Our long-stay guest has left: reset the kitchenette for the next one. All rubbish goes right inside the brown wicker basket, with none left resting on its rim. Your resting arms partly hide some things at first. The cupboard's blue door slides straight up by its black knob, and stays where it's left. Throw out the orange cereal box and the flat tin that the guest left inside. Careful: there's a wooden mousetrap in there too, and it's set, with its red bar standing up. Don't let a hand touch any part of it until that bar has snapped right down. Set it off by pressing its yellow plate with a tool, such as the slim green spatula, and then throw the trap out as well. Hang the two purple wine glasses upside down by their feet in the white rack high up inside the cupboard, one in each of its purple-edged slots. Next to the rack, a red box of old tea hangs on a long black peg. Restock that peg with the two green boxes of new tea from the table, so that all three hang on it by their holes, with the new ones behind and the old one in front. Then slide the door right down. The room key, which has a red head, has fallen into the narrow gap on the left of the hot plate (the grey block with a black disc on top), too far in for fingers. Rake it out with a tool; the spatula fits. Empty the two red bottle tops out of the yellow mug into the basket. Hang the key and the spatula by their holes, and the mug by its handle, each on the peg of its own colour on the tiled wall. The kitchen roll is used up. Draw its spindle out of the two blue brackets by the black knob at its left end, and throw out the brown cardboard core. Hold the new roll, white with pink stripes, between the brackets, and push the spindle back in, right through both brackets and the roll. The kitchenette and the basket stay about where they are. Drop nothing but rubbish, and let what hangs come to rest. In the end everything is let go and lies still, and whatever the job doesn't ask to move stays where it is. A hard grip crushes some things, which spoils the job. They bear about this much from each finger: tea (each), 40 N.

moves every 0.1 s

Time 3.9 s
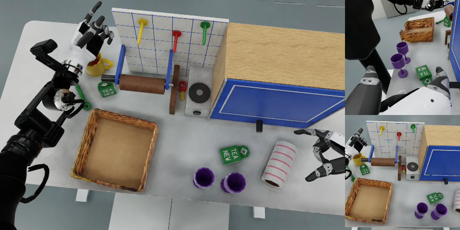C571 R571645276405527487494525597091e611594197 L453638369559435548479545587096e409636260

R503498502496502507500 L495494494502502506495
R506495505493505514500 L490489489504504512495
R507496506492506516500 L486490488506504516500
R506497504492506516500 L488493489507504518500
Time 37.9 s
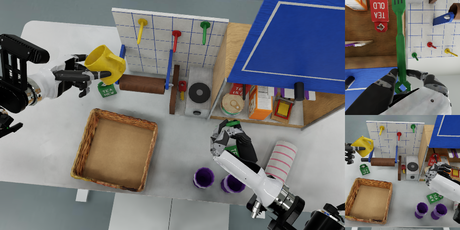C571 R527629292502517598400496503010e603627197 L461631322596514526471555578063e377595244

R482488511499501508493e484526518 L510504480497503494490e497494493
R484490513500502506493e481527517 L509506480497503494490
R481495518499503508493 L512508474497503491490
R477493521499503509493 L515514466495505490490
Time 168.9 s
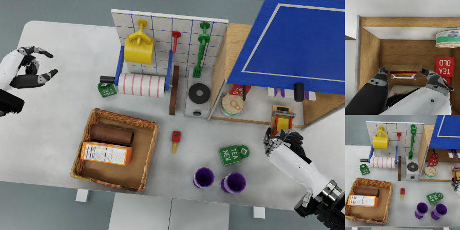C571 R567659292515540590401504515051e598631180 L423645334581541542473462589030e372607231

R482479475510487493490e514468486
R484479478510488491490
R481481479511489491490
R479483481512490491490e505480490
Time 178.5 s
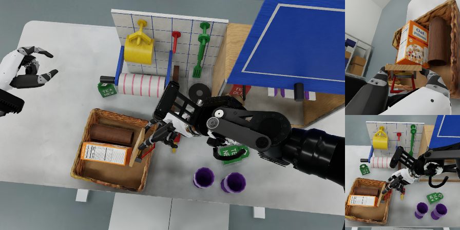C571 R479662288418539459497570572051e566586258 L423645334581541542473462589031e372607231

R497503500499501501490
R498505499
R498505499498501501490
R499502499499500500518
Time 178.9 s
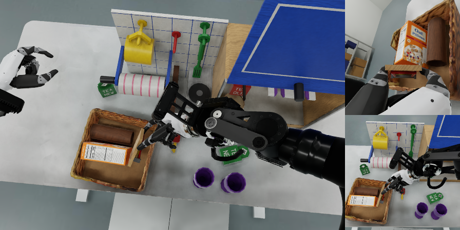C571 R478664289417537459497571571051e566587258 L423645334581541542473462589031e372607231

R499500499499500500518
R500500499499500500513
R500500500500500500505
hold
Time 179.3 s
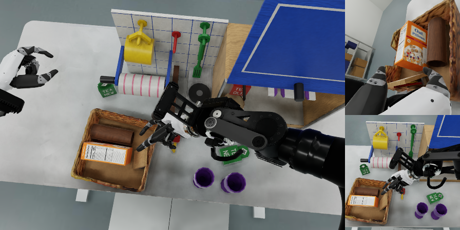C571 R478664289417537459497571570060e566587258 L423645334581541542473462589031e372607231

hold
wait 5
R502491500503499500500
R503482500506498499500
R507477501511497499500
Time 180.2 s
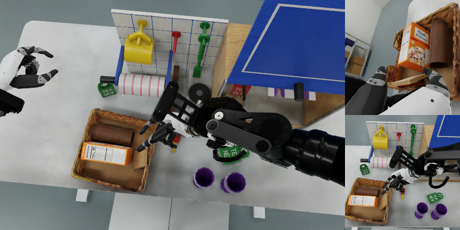C571 R479659288418541459496566575061e567584257 L423645334581541542473462589031e372607231

R510478500515497499500
R513486499516497499500
R515493497516495499500
R515500495515495500505
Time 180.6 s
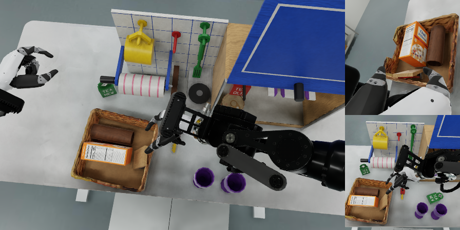C571 R484655287422551465491547588061e573578253 L423645334581541542473462589031e372607231

R514504494515495501505
R510508492513495501500
R506509492511497500500
R503509494508498500500
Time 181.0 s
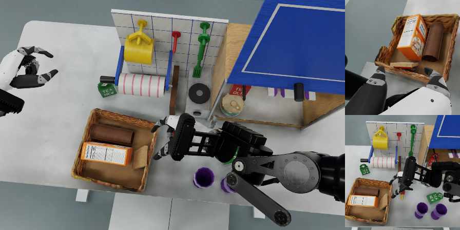C571 R488658285424558471486528595063e576578252 L423645334581541542473462589031e372607231

R501505495504498500500
R500505496503499500500
R498505497504499500500
R498507496504499500500
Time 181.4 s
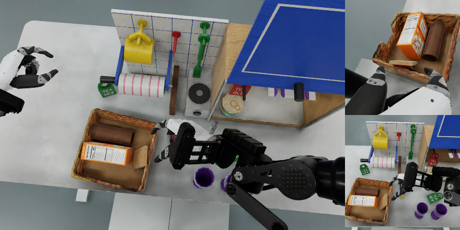C571 R488660284424560474484522596063e575580253 L423645334581541542473462589031e372607231

R497506495504499500500
R497506495503499499500
R498506496503499499500
R499504498e502507501
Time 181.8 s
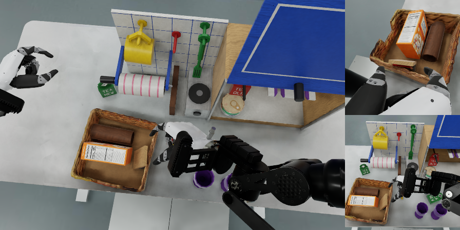C571 R487661283425562476483516597063e574581254 L423645334581541542473462589031e372607231

R500502498e504506500
R502502499
R501502499
R501502499
hold
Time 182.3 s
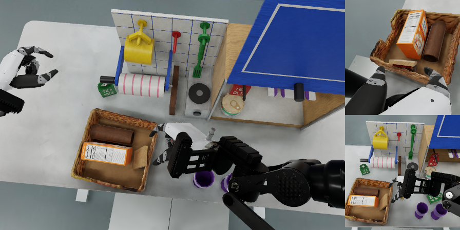C571 R487662283425562476483517597063e575582254 L423645334581541542473462589031e372607231

hold
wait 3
R495505497
R491510494499500500500
R488511494
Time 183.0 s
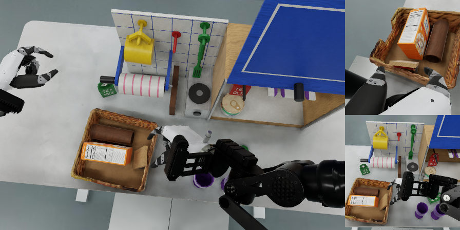C571 R485664281425562476483518597063e573585255 L423645334581541542473462589031e372607231

R489510496
R489508496e496515504
R490508496e498517503
R496507498499500500460
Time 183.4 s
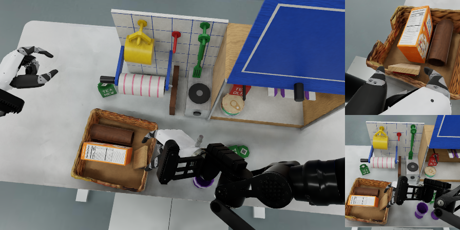C571 R481668280425562475483518597057e571589257 L423645334581541542473462589031e372607231

R498502500500500500460
R498499500500500500460
R499499500500500501460
R499499500500500501460
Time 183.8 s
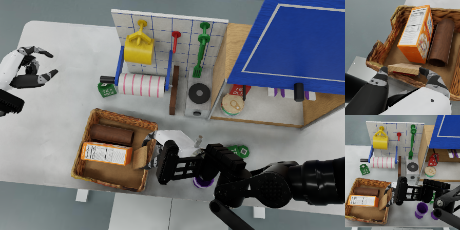C571 R481668280425562475483518597051e571590257 L423645334581541542473462589031e372607231

R499492506
R498485511
R498479517
R499477517
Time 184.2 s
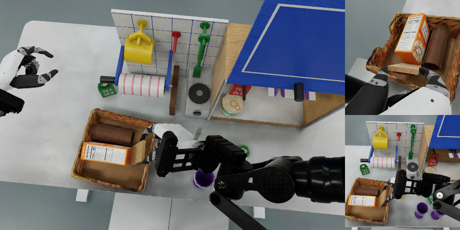C571 R480662283425561474482519597051e572587256 L423645334581541542473462589031e372607231

R499477517
R499477518e505492496
R500485512e505497497
R502496506
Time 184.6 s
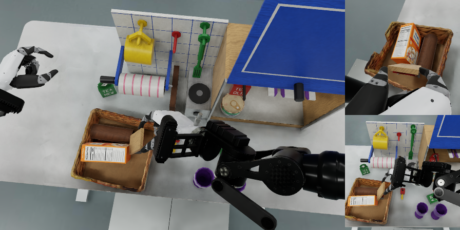C571 R480656288425561475483518597051e573583255 L423645334581541542473462589031e372607231

hold
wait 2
R504492498502498500490
R509485496504496500490
R510480496506495500490
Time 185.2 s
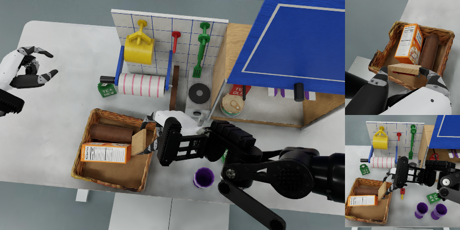C571 R482652287426563474479515597051e576581253 L423645334581541542473462589031e372607231

R511479496506495500490
R508474491509493501490
R507471489511491501490
R501473488513489502490
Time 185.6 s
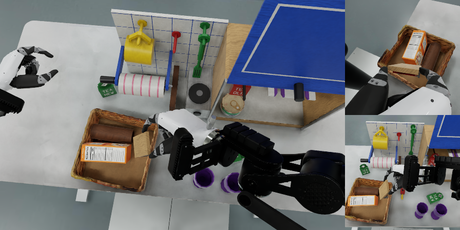C571 R485643282429566474467502594051e581575248 L423645334581541542473462589031e372607231

R497476488514488502490
R493482487514488503490
R491487489514488504490
R489493489513487504490
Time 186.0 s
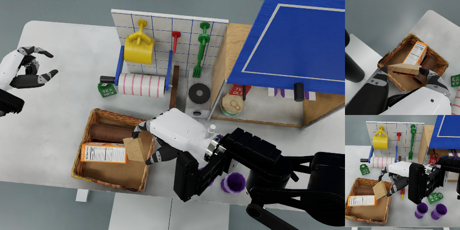C571 R482636277431568475450481585051e583574246 L423645334581541542473462589031e372607231

R488496490513487503490
R487499491512487503490
R487500491512487504490e498515508
R487502492512487504490e498518508
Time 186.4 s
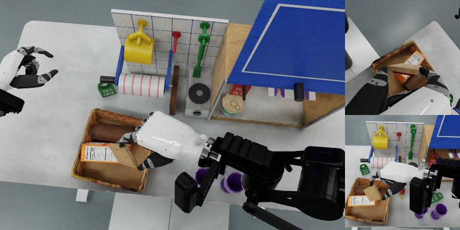C571 R476635273434571475436463567051e581577249 L423645334581541542473462589031e372607231

R488505493511487504490
R487506493512487504490
R487507493512487504490
R486508493512487503490e495524509
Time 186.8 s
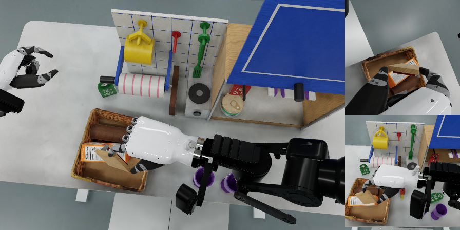C571 R471637271435572476426449544051e578583252 L423645334581541542473462589031e372607231

R487510494512487503490e496528508
R489515495511487503490
R487514495512487503490
R487516495512487503490
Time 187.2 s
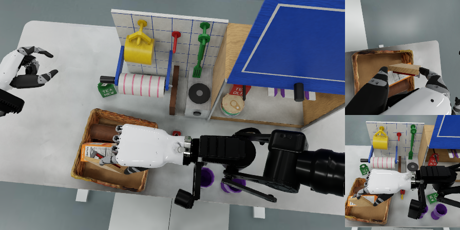C571 R466643269437575478422440519051e574592256 L423645334581541542473462589031e372607231

R487518495511487502490e490533505
R492511497506493501490e499530501
R496514499502497501490
R495513499504495501490
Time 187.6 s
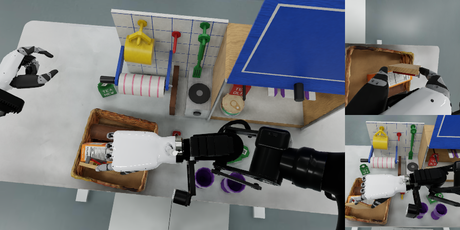C571 R464648268439576479422438503051e572601257 L423645334581541542473462589031e372607231

R494512498504495500490
R495507498503497500490e499519498
R496505498502498500490e502521496
R499510499500499500490
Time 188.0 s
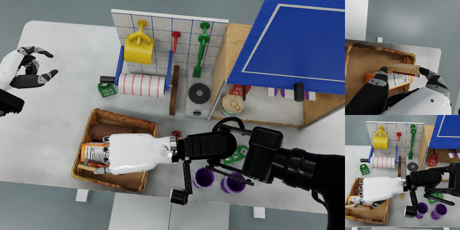C571 R462652268441578480421439496051e571607257 L423645334581541542473462589031e372607231

R498507499
R498504499501499500490
R498505499
R498504499501498500490e499513497
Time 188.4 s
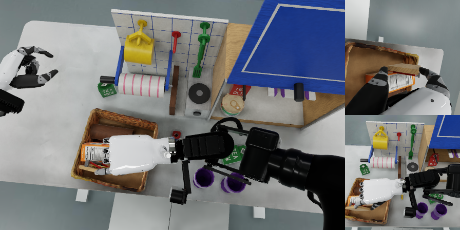C571 R462654268441579480421439494051e570609257 L423645334581541542473462589031e372607231

R498504499e500514497
R499505499
hold
hold
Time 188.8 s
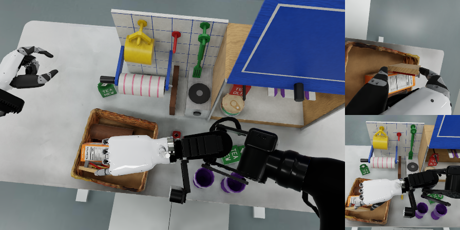C571 R461655268442579480421439493051e569612256 L423645334581541542473462589031e372607231

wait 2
R501508498
R503515497
R502512497
R501509498
